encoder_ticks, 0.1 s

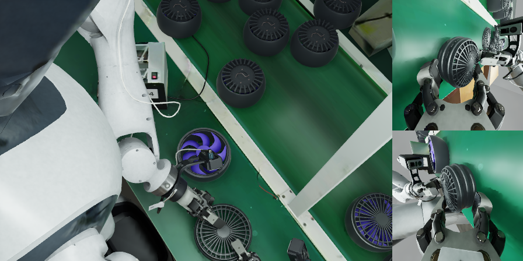R joints -106 -34 84 -90 17 -26 61, 248 -256 55, 15 86 -49, 8 -51 -86, 64. L joints 15 -87 41 -99 -67 6 43, 245 -159 60, 36 -70 -61, -5 -67 74, 74. Camera 92 -301 1025, 24 33 -92, 81 -58 0
841,1657,3008,1025,2245,1747,2743,64,2213,1053,2512,924,1285,2116,2533,74

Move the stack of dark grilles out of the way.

776,1656,3034,962,2243,1764,2696,63,2201,1068,2526,900,1316,2092,2524,72
